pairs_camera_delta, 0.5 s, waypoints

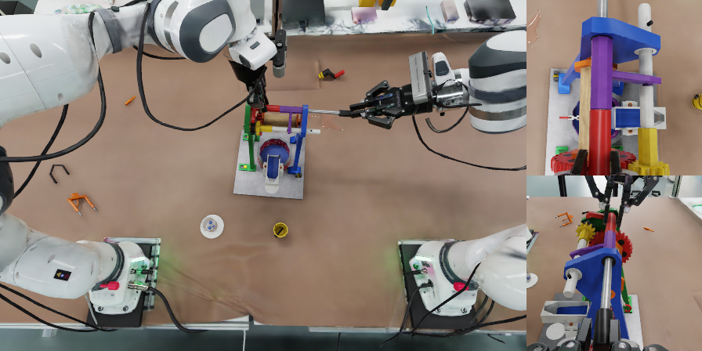R 247 -174 697, -86 9 50, 8 -95 30, 16. L -1 -194 719, 26 47 84, -8 88 -46, 18. Camera 930, -3 -33 -94

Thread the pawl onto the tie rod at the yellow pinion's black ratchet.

R: position x=-12 y=-3 z=+1 rotation rx=+0.1 ry=+0.1 rz=+0.0 grip=-16 | L: grip=-18
